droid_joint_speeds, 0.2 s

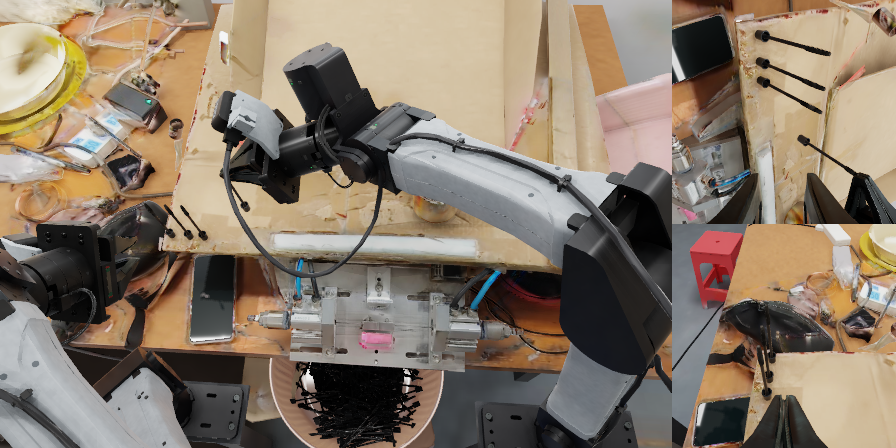R joints 48 105 84 -13 -38 -24, 263 179 283, -2 90 -44, 100 3 2, 3. L joints 50 38 59 -88 36 -47, 142 282 287, 66 -14 -74, 75 3 66, 23. Camera -81 -4 778, 48 7 -87, 7 -100 -4

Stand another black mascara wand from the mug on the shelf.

[0.08, 0.14, 0.02, 0.12, -0.14, -0.05, 1.00, 0.00, 0.00, 0.00, 0.00, 0.00, 0.00, 0.77]
